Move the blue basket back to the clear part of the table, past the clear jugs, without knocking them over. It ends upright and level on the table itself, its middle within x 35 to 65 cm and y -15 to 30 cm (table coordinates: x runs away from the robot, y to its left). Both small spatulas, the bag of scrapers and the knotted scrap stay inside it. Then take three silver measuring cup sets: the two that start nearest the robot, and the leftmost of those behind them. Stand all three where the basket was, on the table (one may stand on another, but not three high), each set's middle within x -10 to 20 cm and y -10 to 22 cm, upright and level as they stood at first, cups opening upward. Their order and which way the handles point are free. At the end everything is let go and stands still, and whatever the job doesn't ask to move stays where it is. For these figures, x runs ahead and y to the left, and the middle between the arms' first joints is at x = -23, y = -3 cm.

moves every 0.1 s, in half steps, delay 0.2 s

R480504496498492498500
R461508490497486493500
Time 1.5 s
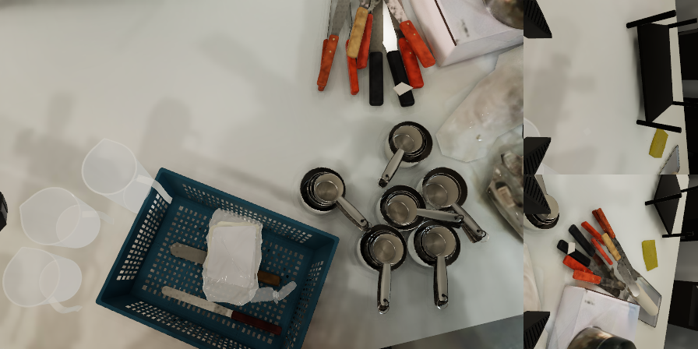C576 R608663324453558566581499558108e629674223 L385672291512560579599497488108e406665175

R429516479494472489494
R404522471493462484494
R389526462494454480490
R383528453494448478492
R387530445495446476489e535460516
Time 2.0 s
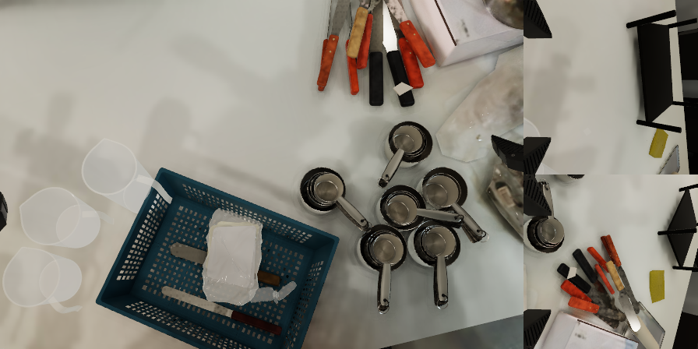C576 R592666320445565553566494575104e631672224 L385672291512560579599497488108e406665175

R388530441497444477492e536454522
R399530436501444476489
R406530433505442477492
R417528431504444480491
R424524433506448483494
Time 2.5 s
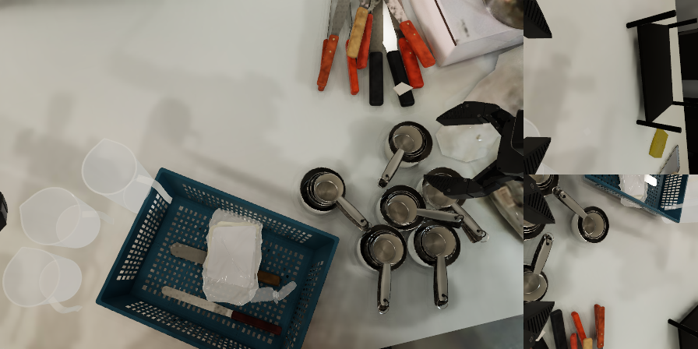C576 R561673303441578521514485598088e639662230 L385672291512560579599497488108e406665175

R444518445507458487494
R460514457506468489500e514466521
R480508477503484495500e512476513
R495502493500494498500
hold
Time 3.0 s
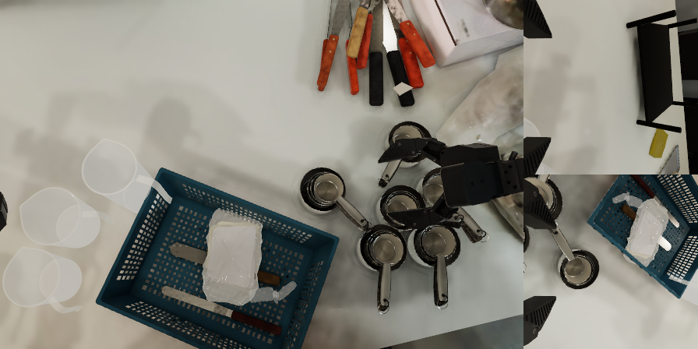C576 R548678291445584506480480596081e642655235 L385672291512560579599497488108e406665175

hold
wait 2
R493504486501490496500
R485508472503480495500
R472512449508468493494
R465516433510458490494
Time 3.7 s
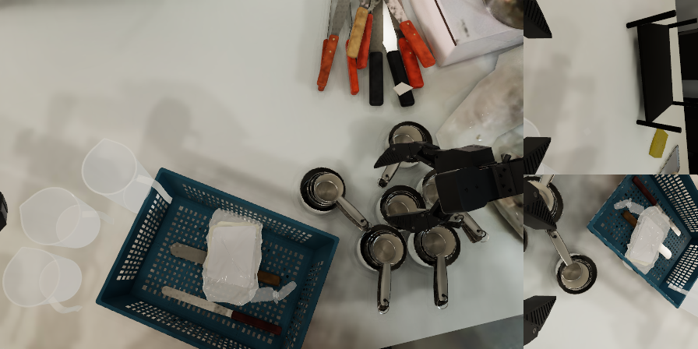C576 R547678289447585503473480594081e643652237 L385672291512560579599497488108e406665175

R460522420510448490491
R456522417514444491493
R455522415516446491491
R455520413516444493493e493454560
R458518419515446495492
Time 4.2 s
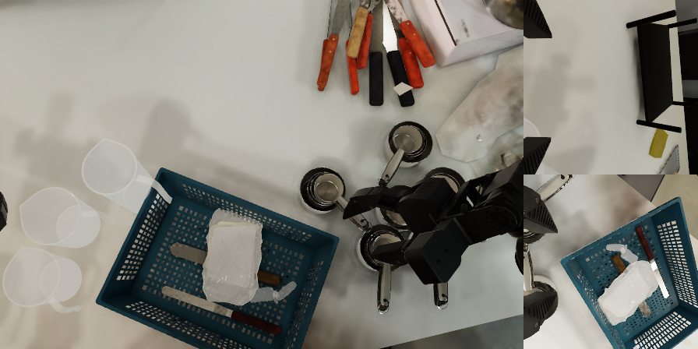C576 R536683269455589491433474570070e644647243 L385672291512560579599497488108e406665175

R460516428515452497495
R464510439510462500495
R471506453508472502500
R485502476504486501500
R492498490
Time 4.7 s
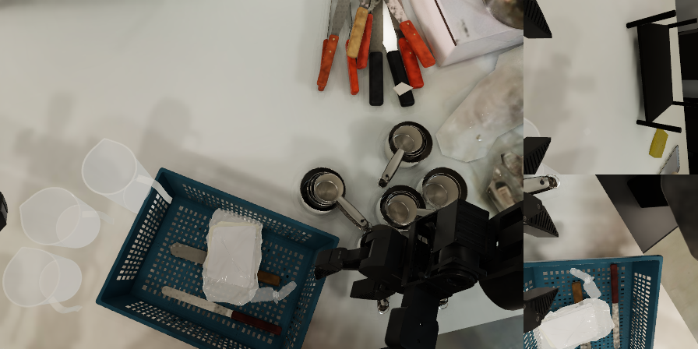C576 R528687253463592486413470539063e638648252 L385672291512560579599497488108e406665175

hold
hold
hold
hold
R492516498500500502486
R484534497502500502486
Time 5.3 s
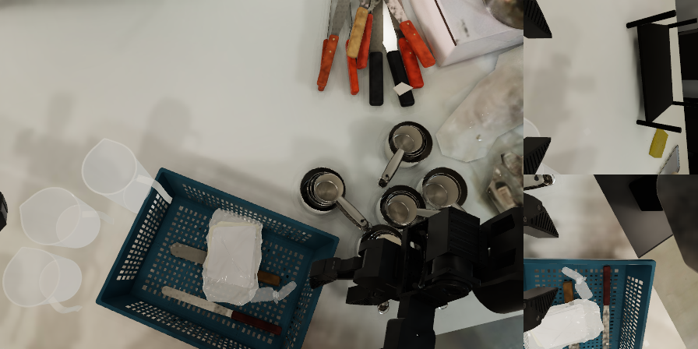C576 R527687251463592485411470535062e636651253 L385672291512560579599497488108e406665175

R478550487498500500481
R473558482498500500487
R473562482498500502491
R476562479496498501495
R481552482
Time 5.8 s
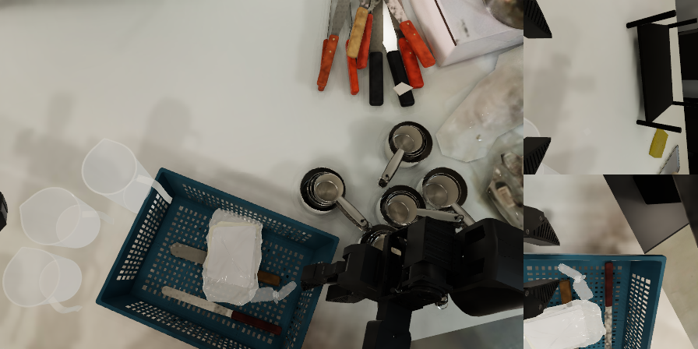C576 R522697251462591487412468535041e633656253 L385672291512560579599497488108e406665175

R484542486
R488528489
R492520490
R495510493498500500462
R499504496500500500462
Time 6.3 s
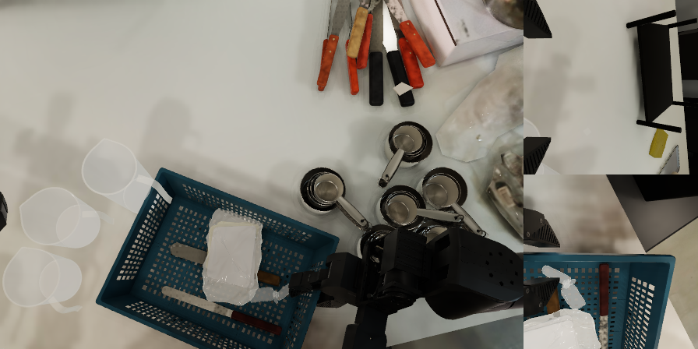C576 R517708249462591486412468535038e630662251 L385672291512560579599497488108e406665175

R500502498500500500472
R500500498500500500490
R500500498500500500490
R500500498500500500490
R501492496493500503490
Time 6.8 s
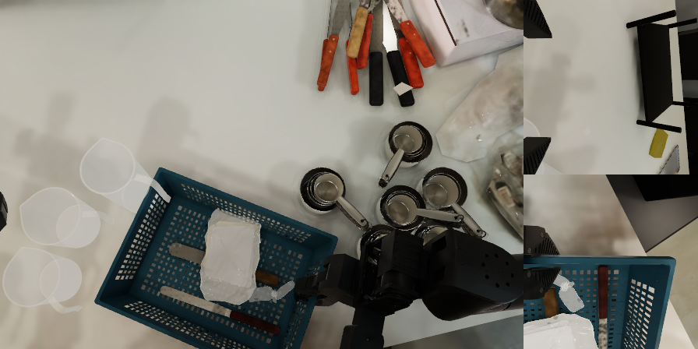C576 R517709248462591486412469535011e630662250 L385672291512560579599497488108e406665175

R503484497485500505490
R504480501482500506490
R503482507484500509490
R501482506482500508490
R501482506482500508490
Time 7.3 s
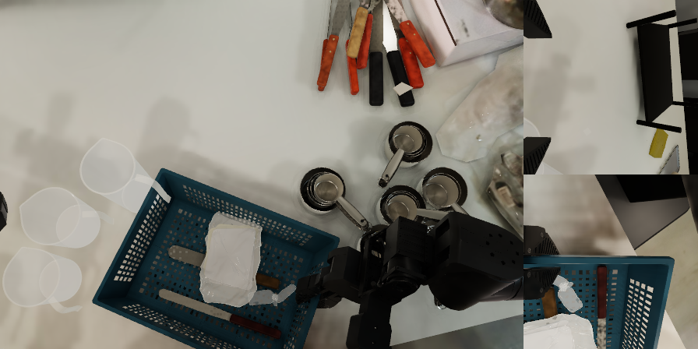C576 R518706247458587474413470539011e632659250 L385672291512560579599497488108e406665175

R499482506482500508490
R499482506482502508490
R499484506484502509490
R501486506484500507490
R499490504491500504490
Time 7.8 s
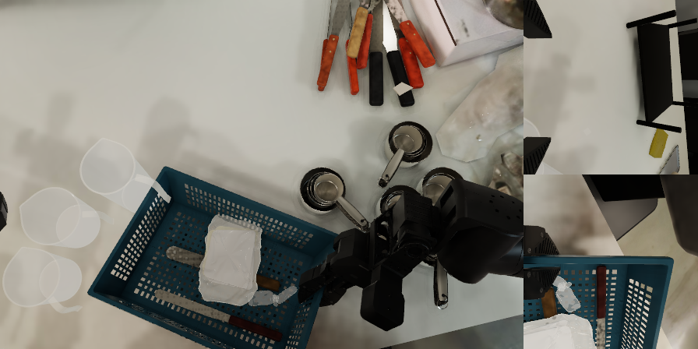C576 R518702247452578459415471544011e634657250 L385672291512560579599497488108e406665175

R498496502
hold
hold
R498496502
R498496502
